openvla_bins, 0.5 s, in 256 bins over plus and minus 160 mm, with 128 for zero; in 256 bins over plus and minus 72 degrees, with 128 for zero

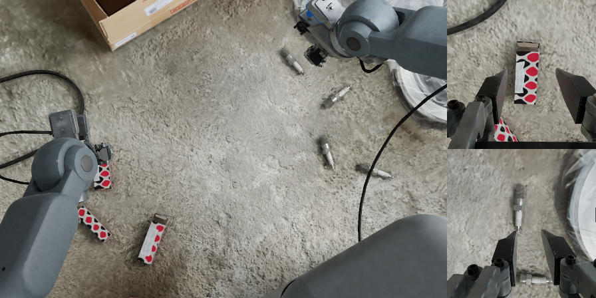R 181 -198 1422, -18 0 98, 70 -70 13, 25. L -261 10 1391, -3 -7 100, 98 -20 2, 48. Camera 1476, 0 -17 -99

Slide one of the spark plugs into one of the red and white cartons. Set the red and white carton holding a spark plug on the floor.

122 132 147 120 136 127 60 134 140 143 116 130 131 117
